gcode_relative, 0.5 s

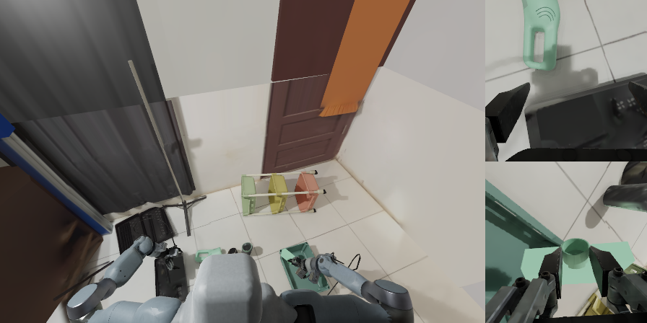R 314 -364 200, 35 45 -82, 41 71 57, 28. L 366 334 202, 0 -51 -86, -100 0 0, 97. Camera -81 -24 1550, 70 -5 -72, -6 -100 1

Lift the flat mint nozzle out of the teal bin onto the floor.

T1 G91 G1 X-0.5 Y26.2 Z-0.7 A11.0 B8.9 C-13.6 S0.0
T2 G91 G1 X0.0 Y0.0 Z0.0 A0.0 B0.0 C0.0 S97.4
